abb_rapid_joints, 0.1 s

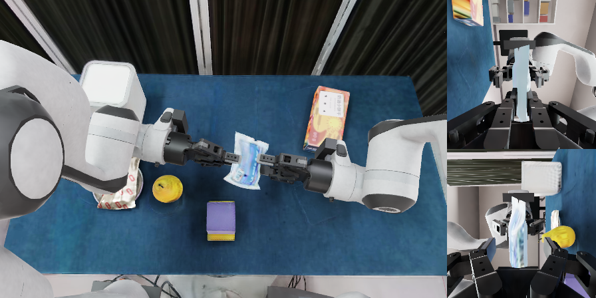R joints -38 18 27 -155 84 97 -125, 351 -52 174, 12 99 0, 0 0 -100, 64. L joints 11 19 -8 -146 -79 90 29, 354 13 180, -12 -99 0, 0 0 100, 12. Camera 112 12 865, 36 3 -93, 9 -100 0
T_ROB_R: MoveAbsJ [-37.8,17.6,27.1,-154.9,83.7,97.0,-124.8], vmax, fine, tool0;
T_ROB_R: g_MoveTo 64.2;
T_ROB_L: MoveAbsJ [11.5,19.4,-8.4,-145.5,-79.1,90.0,29.3], vmax, fine, tool0;
T_ROB_L: g_MoveTo 11.9;

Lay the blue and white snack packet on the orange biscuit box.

T_ROB_R: MoveAbsJ [-37.8,17.9,27.1,-154.8,83.7,97.0,-125.4], vmax, fine, tool0;
T_ROB_R: g_MoveTo 24.4;
T_ROB_L: g_MoveTo 0.0;
